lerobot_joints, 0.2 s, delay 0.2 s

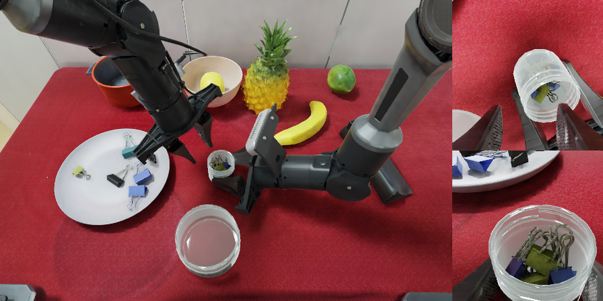R joints 29 131 -34 -41 -64 -3, 266 -8 26, 30 85 -44, 94 -34 -1, 51. L joints -35 108 -65 -22 42 -65, 265 37 97, -1 -30 -95, 69 -69 21, 34. Camera -2 -22 458, 59 2 -81, 2 -100 -1
{"right_j1.pos": 29.0, "right_j2.pos": 130.7, "right_j3.pos": -33.9, "right_j4.pos": -41.3, "right_j5.pos": -64.2, "right_j6.pos": -2.8, "right_grip.pos": 51, "left_j1.pos": -35.1, "left_j2.pos": 108.4, "left_j3.pos": -64.9, "left_j4.pos": -22.3, "left_j5.pos": 42.3, "left_j6.pos": -65.0, "left_grip.pos": 34}

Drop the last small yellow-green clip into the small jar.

{"right_j1.pos": 29.0, "right_j2.pos": 130.7, "right_j3.pos": -33.9, "right_j4.pos": -41.3, "right_j5.pos": -64.2, "right_j6.pos": -2.8, "right_grip.pos": 47, "left_j1.pos": -28.9, "left_j2.pos": 104.4, "left_j3.pos": -61.2, "left_j4.pos": -15.6, "left_j5.pos": 48.4, "left_j6.pos": -69.3, "left_grip.pos": 34}
